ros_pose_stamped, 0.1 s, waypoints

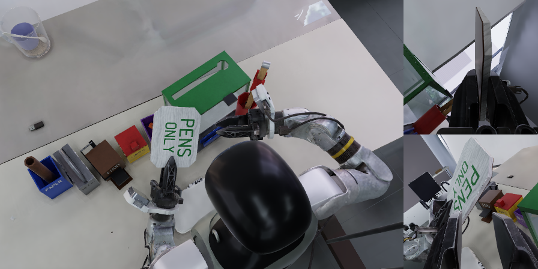R 222 -78 189, 41 91 -4, 77 -38 -51, 27. L 218 51 171, 65 -54 54, -67 -7 74, 6. Camera -51 124 968, 34 -19 -92, -49 -87 0
right_pose: {position: {x: 0.2216, y: -0.0777, z: 0.1892}, orientation: {x: -0.690, y: -0.214, z: -0.461, w: 0.516}}
right_gripper: {position: 0.0266}
left_pose: {position: {x: 0.2176, y: 0.0510, z: 0.1710}, orientation: {x: 0.472, y: 0.089, z: 0.556, w: 0.678}}
left_gripper: {position: 0.0060}

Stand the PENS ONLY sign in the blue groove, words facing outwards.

right_pose: {position: {x: 0.2243, y: -0.0636, z: 0.1929}, orientation: {x: -0.666, y: -0.152, z: -0.449, w: 0.576}}
right_gripper: {position: 0.0262}
left_pose: {position: {x: 0.2170, y: 0.0438, z: 0.1747}, orientation: {x: 0.427, y: 0.164, z: 0.540, w: 0.707}}
left_gripper: {position: 0.0000}
